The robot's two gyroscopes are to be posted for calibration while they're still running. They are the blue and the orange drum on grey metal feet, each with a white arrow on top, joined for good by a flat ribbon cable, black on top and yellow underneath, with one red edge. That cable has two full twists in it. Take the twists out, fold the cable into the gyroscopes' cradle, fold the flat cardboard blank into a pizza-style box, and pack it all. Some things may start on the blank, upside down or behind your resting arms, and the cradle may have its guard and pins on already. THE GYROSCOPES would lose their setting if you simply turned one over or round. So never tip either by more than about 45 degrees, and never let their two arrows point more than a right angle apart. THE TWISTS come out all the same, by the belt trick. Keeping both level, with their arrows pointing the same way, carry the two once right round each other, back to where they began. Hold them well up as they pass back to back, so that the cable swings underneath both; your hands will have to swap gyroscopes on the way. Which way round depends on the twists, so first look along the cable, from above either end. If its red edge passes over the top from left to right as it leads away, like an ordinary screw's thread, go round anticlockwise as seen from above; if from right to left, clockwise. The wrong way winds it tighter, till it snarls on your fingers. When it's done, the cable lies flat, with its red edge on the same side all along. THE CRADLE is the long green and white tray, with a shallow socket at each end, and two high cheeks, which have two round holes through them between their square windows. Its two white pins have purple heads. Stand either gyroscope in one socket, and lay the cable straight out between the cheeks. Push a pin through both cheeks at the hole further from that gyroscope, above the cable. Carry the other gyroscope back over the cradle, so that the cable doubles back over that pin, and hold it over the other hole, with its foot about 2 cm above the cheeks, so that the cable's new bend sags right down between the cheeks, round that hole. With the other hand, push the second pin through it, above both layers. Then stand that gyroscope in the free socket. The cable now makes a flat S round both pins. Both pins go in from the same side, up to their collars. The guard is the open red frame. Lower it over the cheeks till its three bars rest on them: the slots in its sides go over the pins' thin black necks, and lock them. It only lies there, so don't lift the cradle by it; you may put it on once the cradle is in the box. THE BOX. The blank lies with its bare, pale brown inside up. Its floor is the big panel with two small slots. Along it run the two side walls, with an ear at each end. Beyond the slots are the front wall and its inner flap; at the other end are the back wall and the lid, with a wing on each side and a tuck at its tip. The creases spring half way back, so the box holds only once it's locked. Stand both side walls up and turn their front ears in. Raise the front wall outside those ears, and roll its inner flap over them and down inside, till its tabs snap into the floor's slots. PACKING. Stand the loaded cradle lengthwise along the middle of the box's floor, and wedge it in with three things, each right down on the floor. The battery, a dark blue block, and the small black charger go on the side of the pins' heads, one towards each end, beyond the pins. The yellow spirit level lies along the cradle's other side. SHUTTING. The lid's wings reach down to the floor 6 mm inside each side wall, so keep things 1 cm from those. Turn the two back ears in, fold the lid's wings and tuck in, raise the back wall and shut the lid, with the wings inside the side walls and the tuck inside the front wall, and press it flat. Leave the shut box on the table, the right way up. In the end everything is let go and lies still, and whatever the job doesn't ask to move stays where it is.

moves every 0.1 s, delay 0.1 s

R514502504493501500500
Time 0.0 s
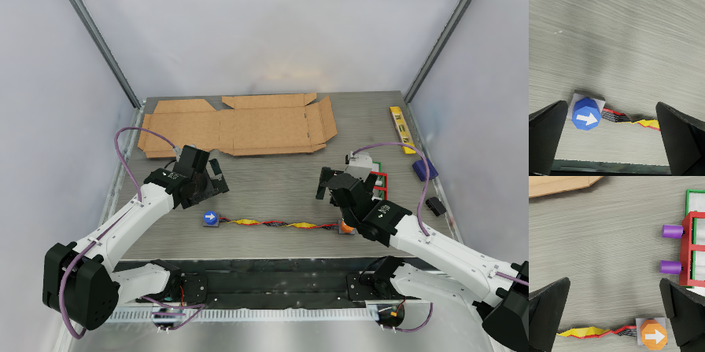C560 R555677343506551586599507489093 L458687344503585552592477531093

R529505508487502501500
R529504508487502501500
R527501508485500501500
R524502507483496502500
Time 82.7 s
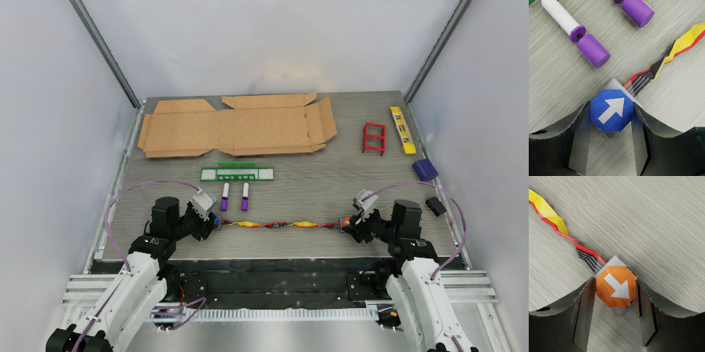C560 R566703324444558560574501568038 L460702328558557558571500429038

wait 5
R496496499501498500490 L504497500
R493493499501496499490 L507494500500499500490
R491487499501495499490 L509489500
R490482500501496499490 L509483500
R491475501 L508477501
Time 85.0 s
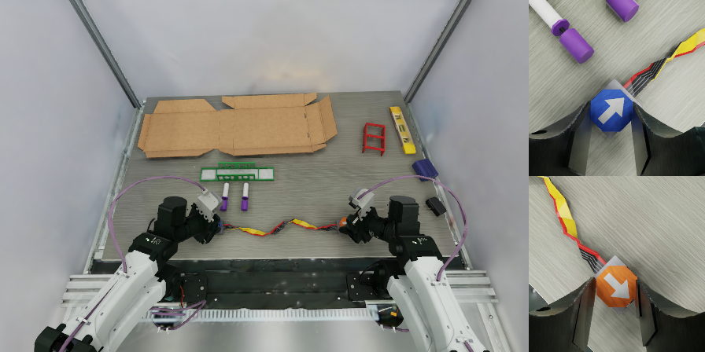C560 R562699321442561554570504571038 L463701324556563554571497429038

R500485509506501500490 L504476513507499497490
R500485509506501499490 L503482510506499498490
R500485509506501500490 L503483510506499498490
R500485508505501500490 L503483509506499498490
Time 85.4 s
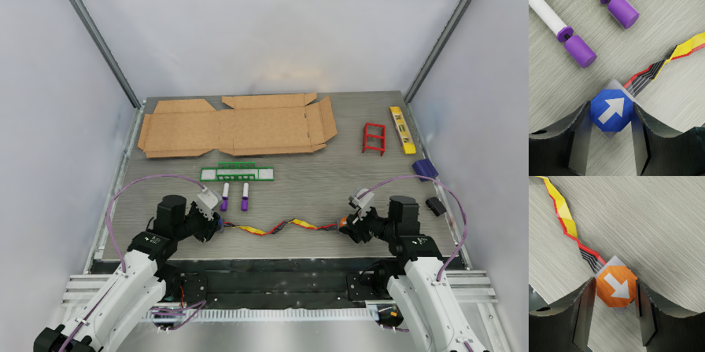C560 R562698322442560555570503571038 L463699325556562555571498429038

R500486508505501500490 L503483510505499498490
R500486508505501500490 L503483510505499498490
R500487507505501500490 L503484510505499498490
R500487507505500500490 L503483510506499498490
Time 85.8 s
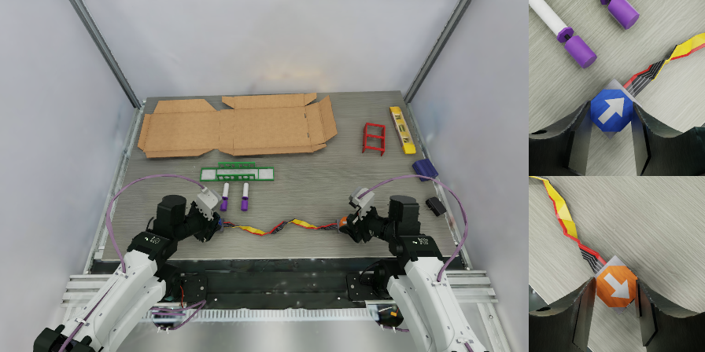C560 R562698322442560555570503571038 L463699325557562555571498429038

R500487507505500500490 L503483510506499498490
R500487507505500500490 L503483510506499498490
R499488507505500500490 L503484510505499498490
R499488507505500500490 L503484510505499498490
R499488507505500500490 L503484510505499498490
R499472507505500500490 L504466510506499498490
R497456507505500500490 L505449510506499498490
R496444507504500500490 L507437510506499498490
R494444504 L507438507504499498490
R490455499 L510452508
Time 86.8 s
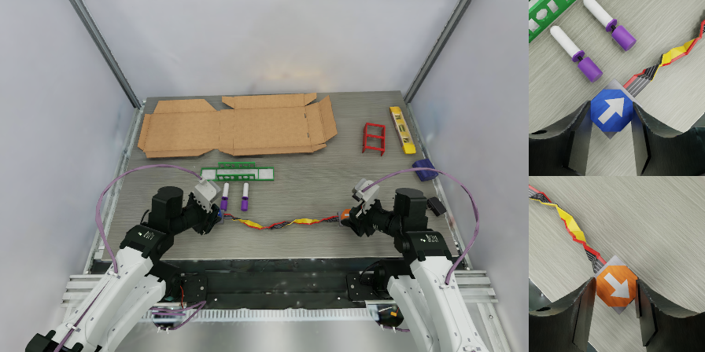C560 R561683325441556558570499572038 L465683329558557558571501429038

R486463496497502499490 L512462511
R476471495497503499490 L519474520497498501490
R471476498498504499490 L523479528498498501490
R476482502500507500490 L521482528
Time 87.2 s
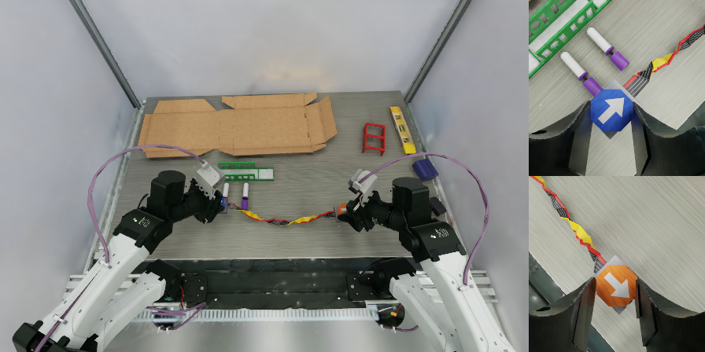C560 R552673321438559552564500576038 L471675332558561555570498428038

R476486507501510501490 L525482532504497499490
R473486511504511502490 L529478536507497497490
R469484512506510503490 L532478537508498496490
R463485511507509504490 L536481538508498496490
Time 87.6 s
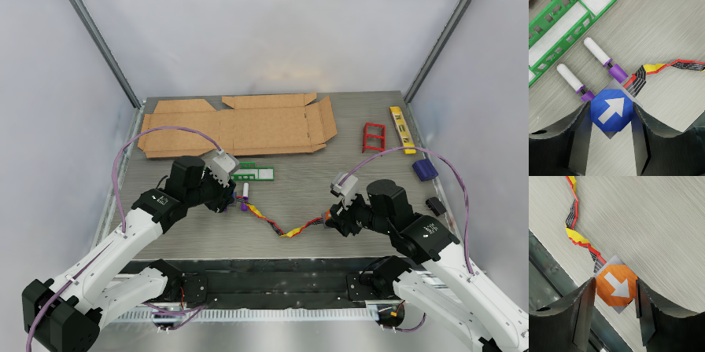C560 R543675317440565547563502577038 L478675340556565552570498428038

R462486511508511505490 L539484536508497495490
R464485512509511506490 L538484532508497495490
R463488511509511507490 L541488529508497495490
R464489511509511508490 L541490528508497495490
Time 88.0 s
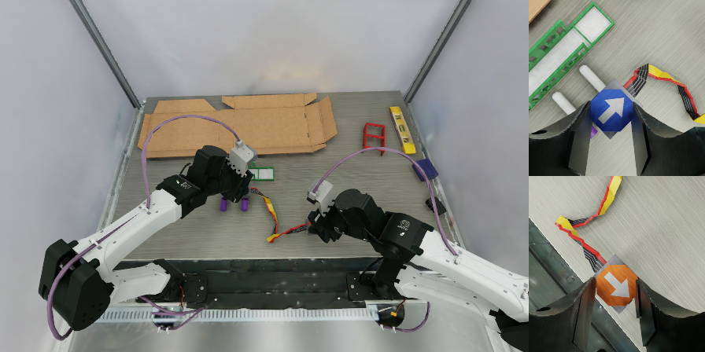C560 R532678315443567548564500577038 L489678347555565552570498428038

R465491510509510508490 L541491526508497495490
R467500507507509508490 L540497525508497494490
R471508507507509508490 L538502525508496494490
R479507508506508508490 L530497522508496494490
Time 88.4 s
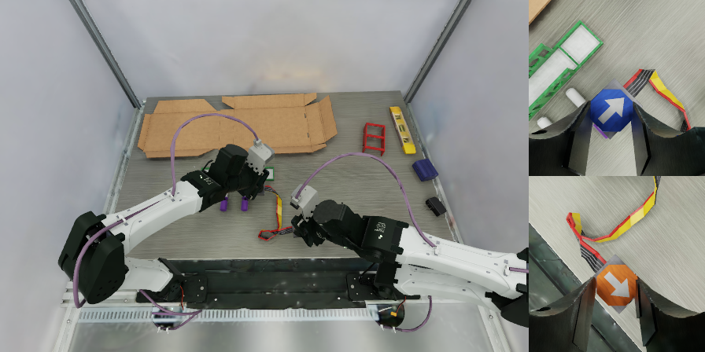C560 R523681314443565550566499575038 L499683350555565552569498428038

R491518508506507506490 L519505520508496494490
R499524509506507506490 L510510518509497493490
R501523509506506506490 L506511516509497493490
R501522507505505506490 L501522511506498496490
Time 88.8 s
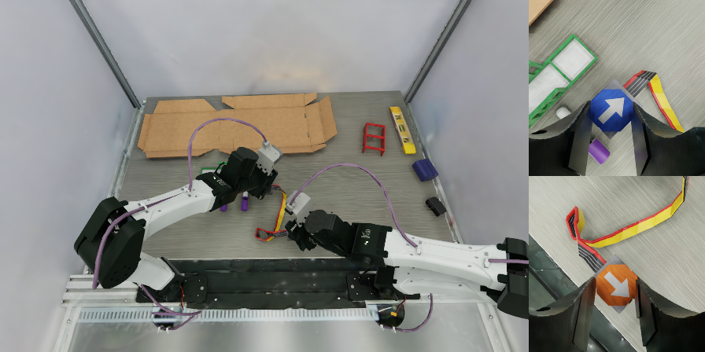C560 R523691313444565552568499574038 L503688353557562554570499428038

R497515508505504507490 L498524507504498497490
R495511509506504507490 L498521508505498497490
R495508509505504506490 L497515508505498497490
R496505509505504506490 L499511508505498497490
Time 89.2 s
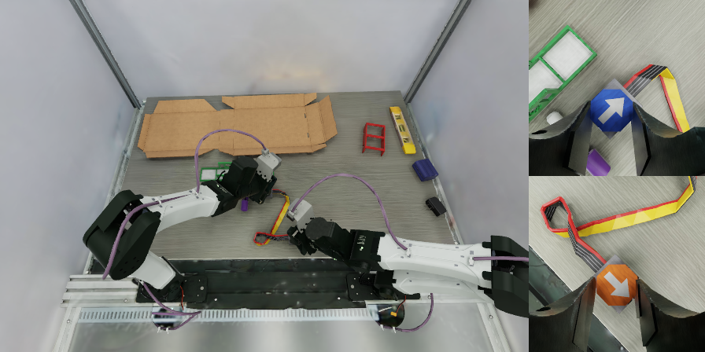C560 R523699313444564552568499574038 L502697353556563554570499429038

R496503509505504506490 L500508507505499497490
R497503508505504505490 L500507506505499497490
R498503508504504504490 L499508505504499498490
R498503508504504504490 L498507505504499498490
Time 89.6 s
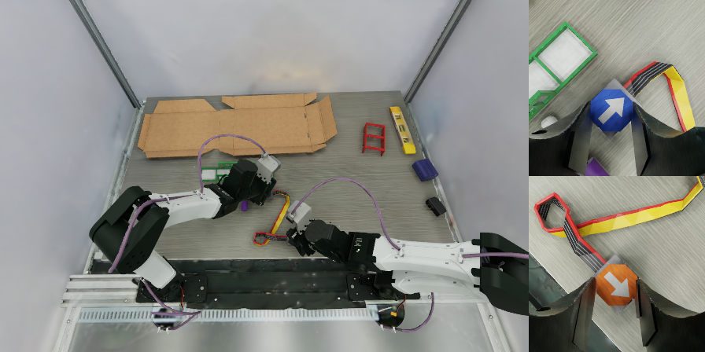C560 R523701313443563553568500574038 L503701354557561555570499429038

R499503508504504504490 L498507505504499498490
R499504507504504504490 L498507504504499498490
R500503506504504503490 L498505503503499499490
R502502506504504502490 L497505502
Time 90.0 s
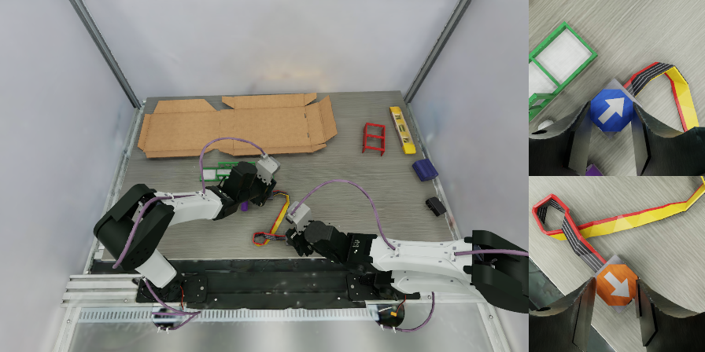C560 R521702314441561554568501573038 L503702355558559557570499429038

R504502505503504501490 L496505501
R505502504503504501490 L496505500
R505502504503504500490 L496505500
R505502504503504500490 L495505500
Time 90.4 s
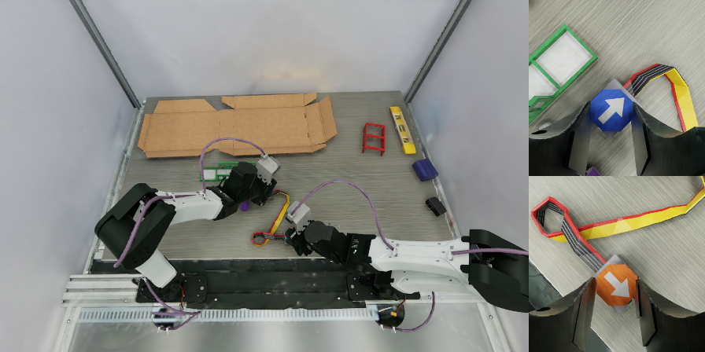C560 R521702314441560554568501573038 L503702355558559557570499429038

R505502504502503500490 L495505500
R505502504502503500490 L495505500
R505502504502503500490 L495505500
R505502504502503500490 L495505500
R505502504502503500490 L495505500
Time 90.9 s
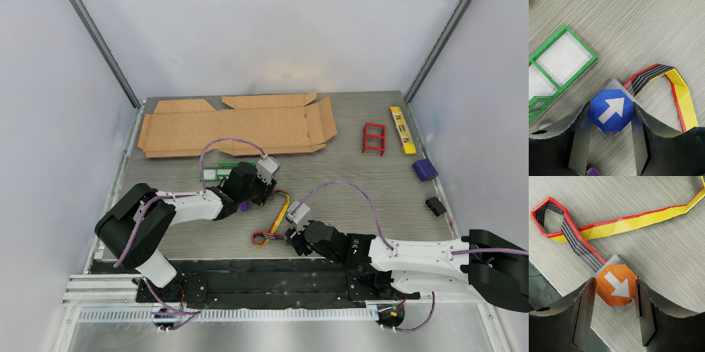C560 R521702314441560554568501573038 L503702355558558557571499429038

R505502503502503500490 L496505500
R505502503502503500490 L496505500
R505502503502503500490 L496505499
R505502504502503499490 L497505499
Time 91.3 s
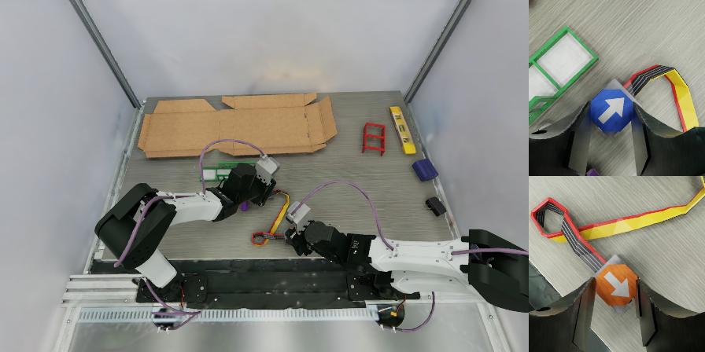C560 R521702314441559554568501573038 L503702355558557558571499429038

R505502504502503499490 L497505498
R505502504502503499490 L497505498
R505502504502503499490 L497505498
R505502504502503499490 L497504498
R505502504502503499490 L497505498
R505502503502503499490 L497505498
R505502503502503499490 L497504498
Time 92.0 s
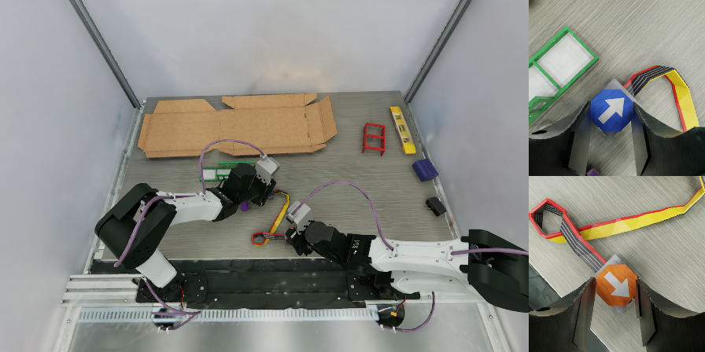C560 R521702315441559556569500572038 L503702355558557558571499429038

R504502502 L497504498
R503502501 L497505498
R502502500 L497505498
R502502499 L497505498
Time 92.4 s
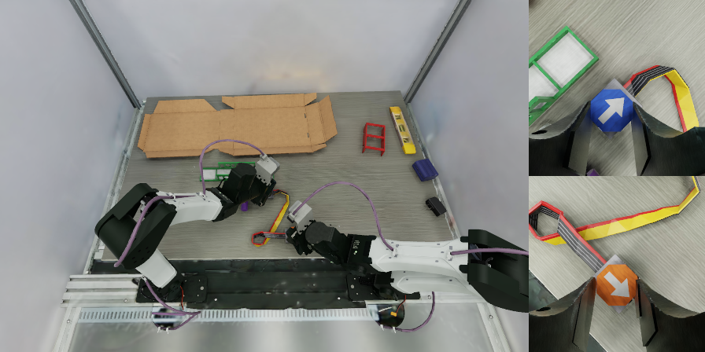C560 R522702316442558557570500571038 L503702355558557558571499429038

R502502499500500499534 L497505498499500502533
R502502499500500499534 L497504498499500502533
R502502499500500499532 L497504498499500502531
R502502498 L497504498
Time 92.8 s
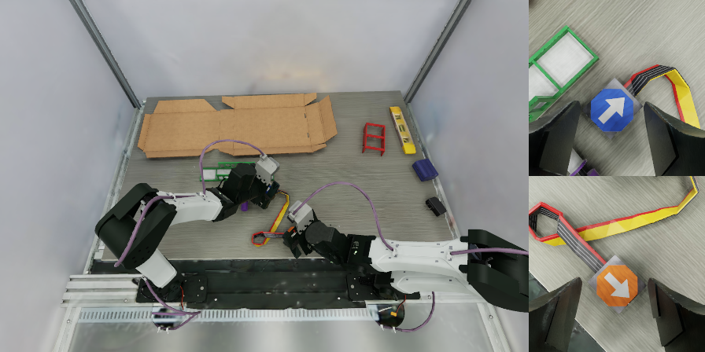C560 R522702316442558558570499571071 L503702355558557558571499429069

R502503498 L497504498
R502503498 L497504498
R502503498 L498504498
R510485500499498499500 L490485496
R518467502499497499500 L483467494499502501500
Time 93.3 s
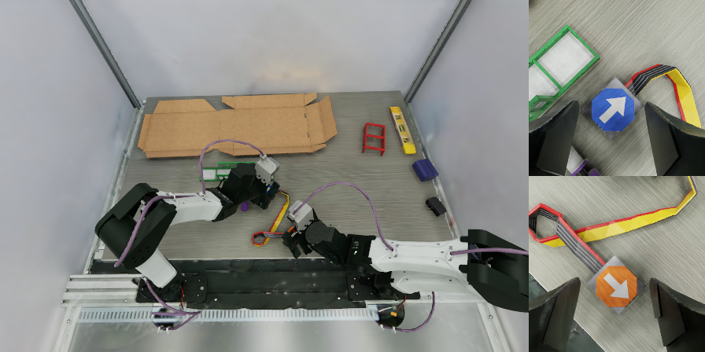C560 R522702316443558558571499571071 L503702355558558558571500429069

R524462511499490499500 L475462482499508501500
R525466519499484498500 L475460472500514500500
R520489512497482494500 L484476470499516500500
R517502507495475491500 L484495459495520502500
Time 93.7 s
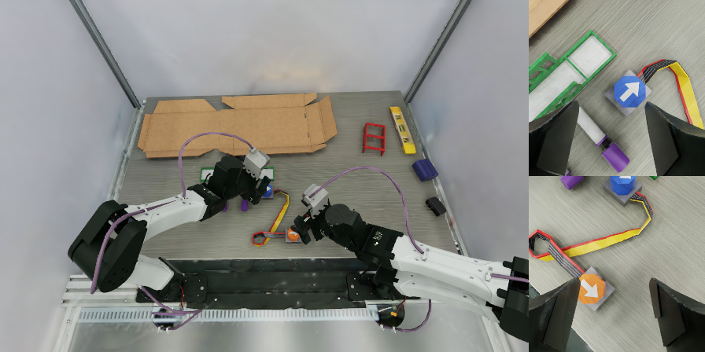C560 R531689326442553562573500569071 L495688353561553559568503427069

R512501506495469493500 L483504452493523504500
R507494507497471497500 L485504456494520503500
R504489514499472500500 L489496453496521501500
R497489513499469501500 L493494449496521500500
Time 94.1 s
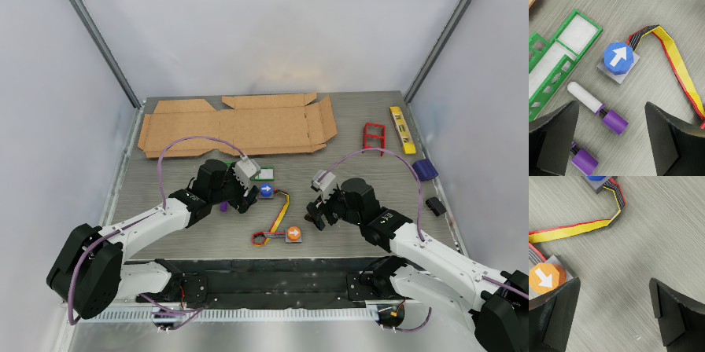C560 R538690333437559550561499579071 L489688344568556548556503417069

R495490510499473502500 L494499454495518501500
R492490518500478503500 L499501451495515501500
R485491519500480503500 L504504448495512501500
R484492520499483503500 L505507449494510501500
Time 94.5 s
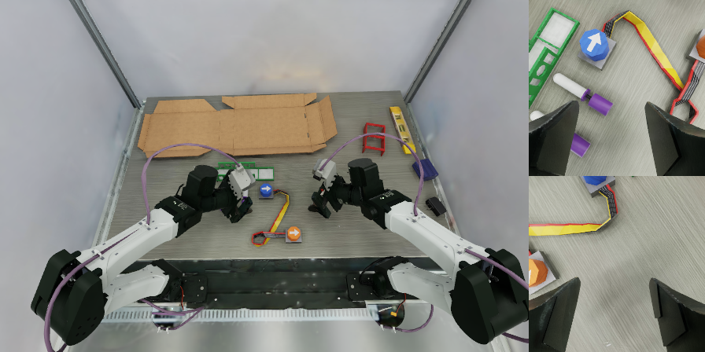C560 R538689341430561538548500588071 L488686334573556540546503411069

R480493525500486503500 L513506449494509501500
R475494524500487504500 L517506455494506501500
R474494521500488504500 L517508461494504502500
R465493517500485504500 L523509470495506502500
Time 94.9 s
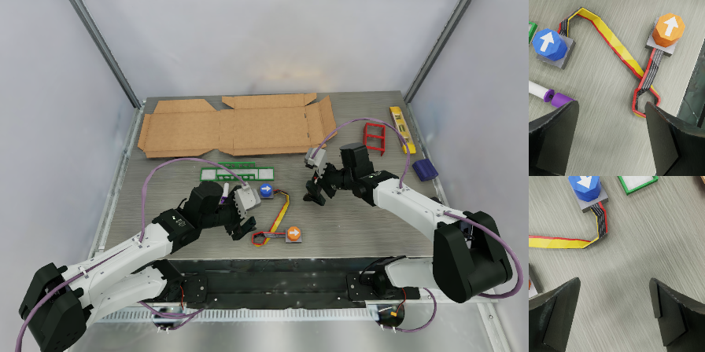C560 R534691352429562533542501591071 L494687319577556529534502406069

R457492510501481504500 L530506480496508501500
R459491503501481505500 L528504487497507501500
R457493496500479505505 L535497493498510499506
R460494491499479504505 L539486500501511496506
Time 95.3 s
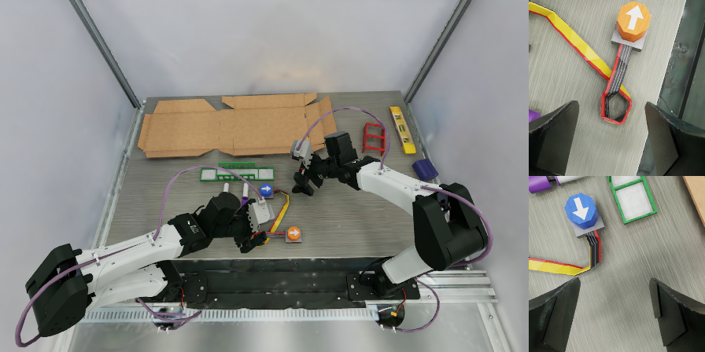C560 R525691357425561525532500595072 L499694313575563520526499404071

R458493490499478504500 L546480503502513493500
R468494487498482503500 L537481500502512493500
R475496485497484503500 L532483496501513494500
R479497485496486503500 L529483494501513494500
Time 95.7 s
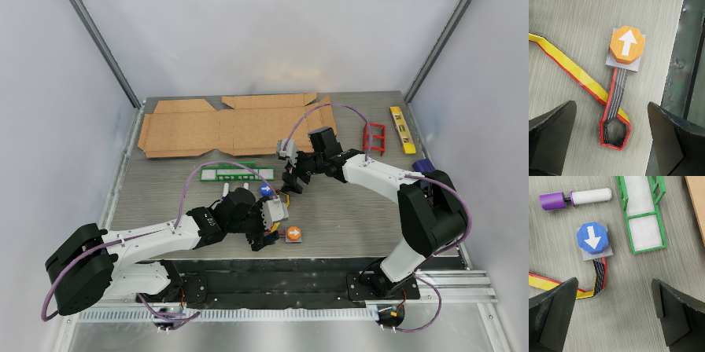C560 R515691358422560517519498598075 L508694315577562515520499402075

R477496486496486503500 L530483494501513495500
R478496486496486503500 L528484493500513495500
R481496485496487502500 L525485493500511495500
R484496486496488502500 L523485493500510495500
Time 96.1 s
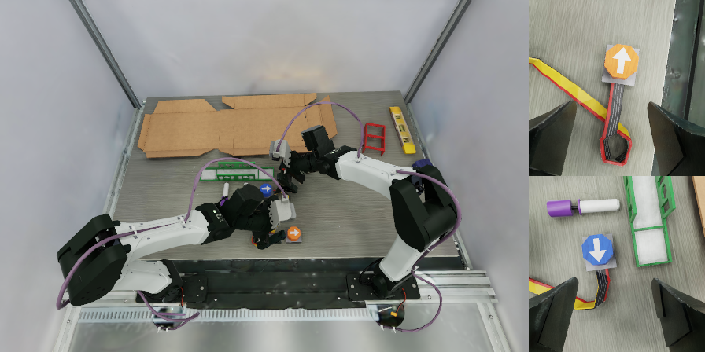C560 R510691358421560511512498599075 L513693316578561510513499401075

R485496485495488503500 L521486492500510496500
R485496485495488503500 L521485492500510496500
R485496485495489503500 L521485493500510496500
R487495485496490503500 L517486493500508496500
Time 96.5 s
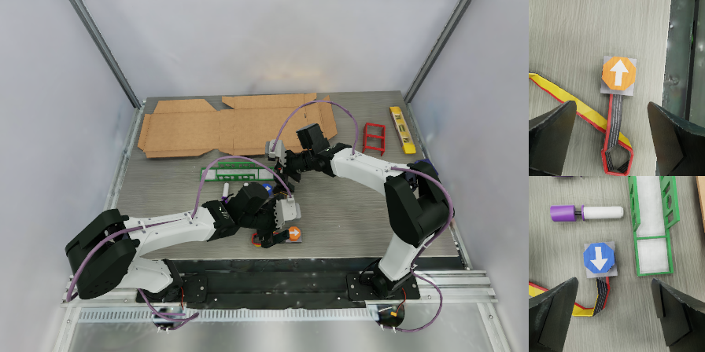C560 R507691358421560507508498600075 L517693316579561506508500400075

R490495484496491503500 L514487492499507496500
R492495485495492503500 L511487491499506496500
R493495486495493503500 L511487492499506496500
R493495486495493503500 L511487492499506496500
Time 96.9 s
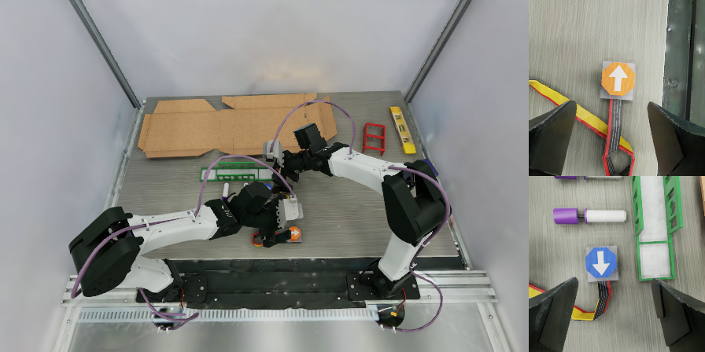C560 R506691358420560506506498600075 L518693316579561505507500400075

R493495486496493503500 L511487492499506497500
R494495486496493503500 L511487493499505497500
R493495486496493503500 L510487493499505497500
R493495486495493503500 L510488493499505497500
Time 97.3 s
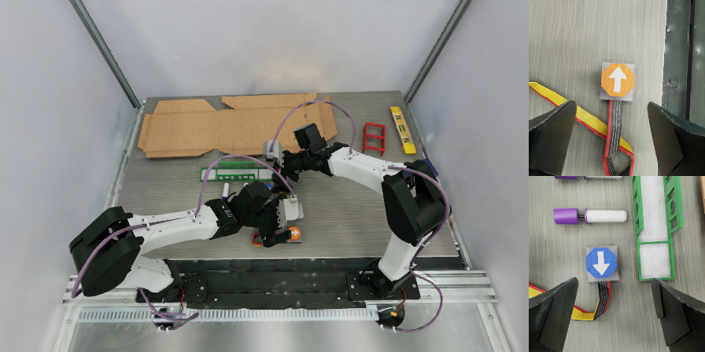C560 R506691358420560506506498600075 L518693316579561505506500400075

R494495486495493503500 L510488492499505497500
R494495486495493503500 L510488492499505497500
R494495487496493503500 L510488492499505497500
R494495487496493503500 L510488492499505497500
R494495487496493503500 L509488492499505497500
R494495487496493503500 L508490493499504497500
R494495487496493503500 L504494495499503499500
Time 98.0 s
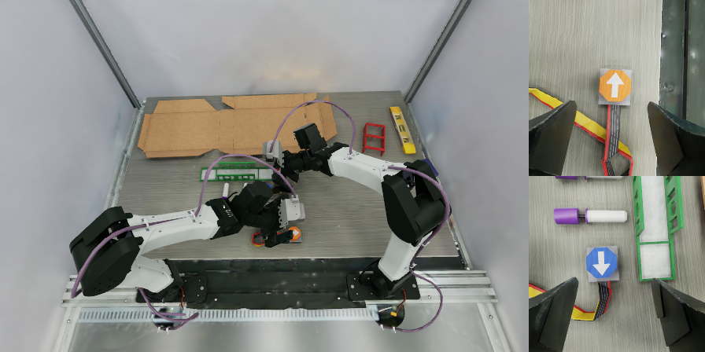C560 R506691357420560505505498600075 L520691315581559503504500400075

R494495488496494502500 L501497496
R494496489496495502500 L501497497
R494496490496495502500 L501497497
R495496490496495502500 L501497497
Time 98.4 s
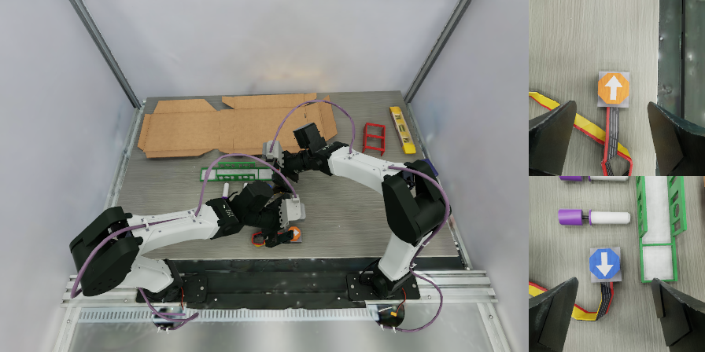C560 R506691357420560504504499600075 L520691315581558503503500400075

R496497490496495502500 L501498497
R496496490497495502500 L501498497
R496496490497495502500 L500499497
R495496491497496502500 L500500497
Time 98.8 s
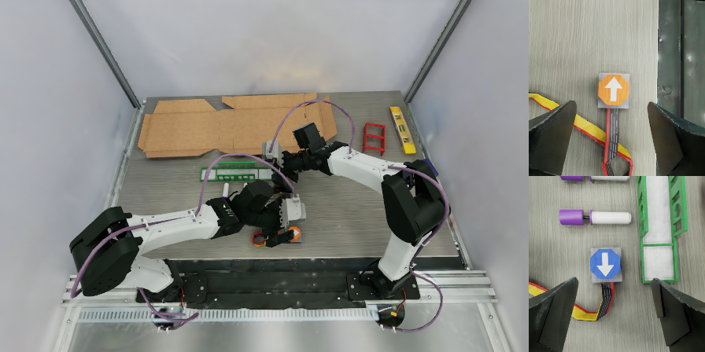C560 R506691356420560504504499600075 L520690315581558502503500400075

R495496491497496502500 L500500497
R495496491497496502500 L500500497
R489505491497496502496 L507509498
R484512490497496502500 L512516498499502500500
R481517490497496503500 L516520499
R483516491497497502500 L516515501
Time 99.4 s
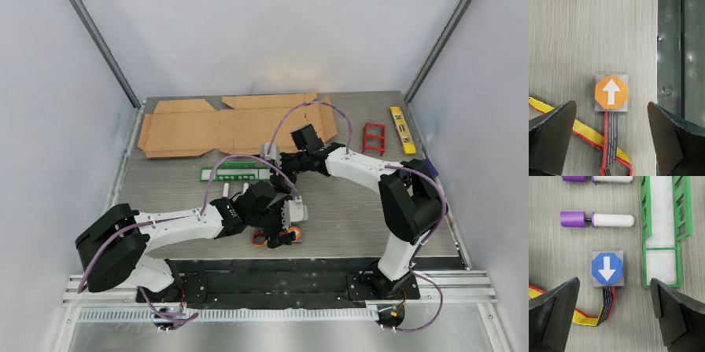C560 R503694356420560502501499600072 L522695314580560500501498400075

R490515493497498502500 L512509502501501497495
R494515494496499502500 L509507503501500497495
R497515493496499501500 L506507503
R498516492496499501500 L504509501
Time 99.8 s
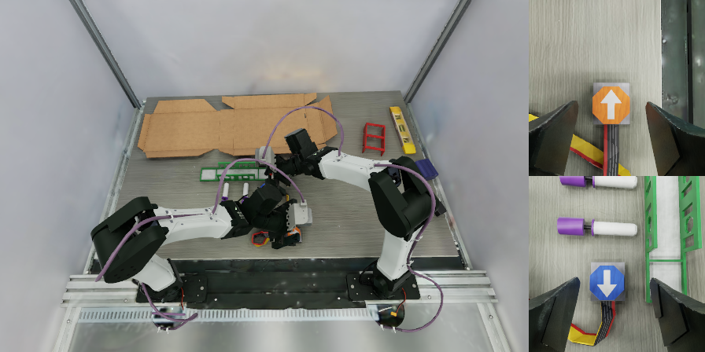C560 R500697356419559501500498600072 L525698315581559500500499400071

R498514491496499501500 L502510499
R498513491496499501500 L500511498
R498513491496499500500 L498513497
R498512491496499500500 L497514496
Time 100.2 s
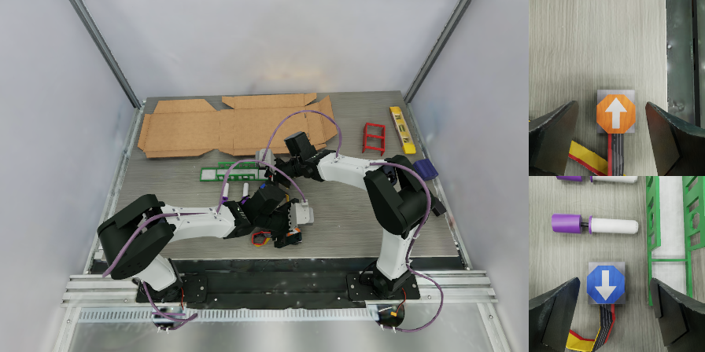C560 R500700356419559502500498600072 L527699316582557500500501400071

R499509491496499500500 L495513495
R500507491496499500500 L495511495
R500506491496499500500 L495509495
R500506491496499500500 L494509495
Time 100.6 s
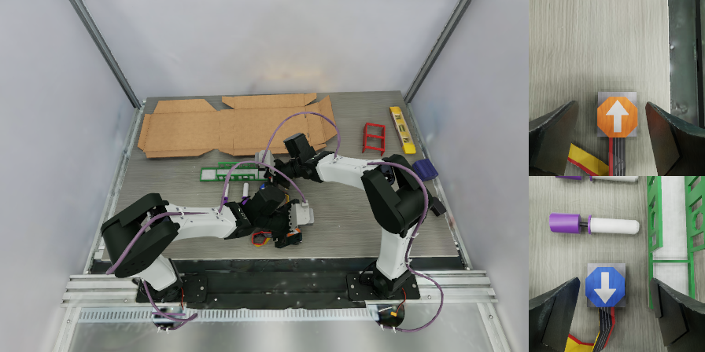C560 R500701356419558501500498600072 L527700316582557501500501400071

R500506491495499500500 L494509495
R500506490495499500500 L494509495
R501506490495499500500 L494510494
R501506490495499500500 L494510494
R500506490495499500500 L494510494
R500505490495499500500 L494510495
R501505490495499500500 L493510494
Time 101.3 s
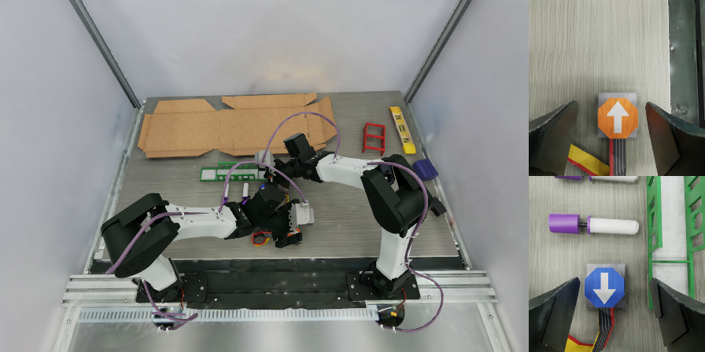C560 R499701356419558502500498600072 L527701316582557500500501400071

R501506490495499500500 L494509495
R500505490496499500500 L495506496
R500506490495499500500 L496505497
R501505490495499500500 L496505496
